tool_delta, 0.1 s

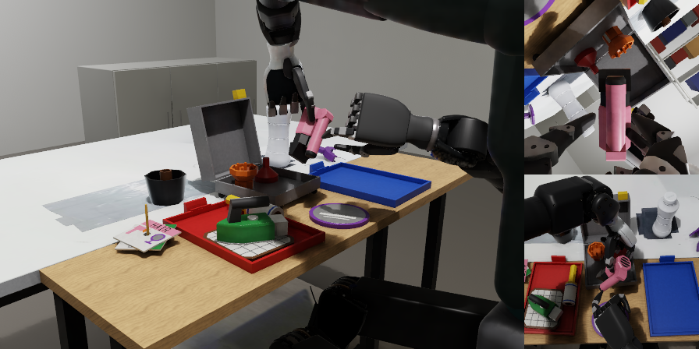R 126 209 883, -69 31 65, -68 -59 -44, 33, tips 21 69 204, 17 121 202, 3 69 135, -20 76 137, -43 84 138. L 93 186 950, 40 78 -48, -1 53 85, 41, tips 6 82 186, 9 144 182, 20 97 133, 42 104 129, 65 111 125. Camera 349, 0 29 96, 100 0 0

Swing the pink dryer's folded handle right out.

R498504515501500501507t500500500i500500500l500500500 L500500500500500500459t500500500l500500500
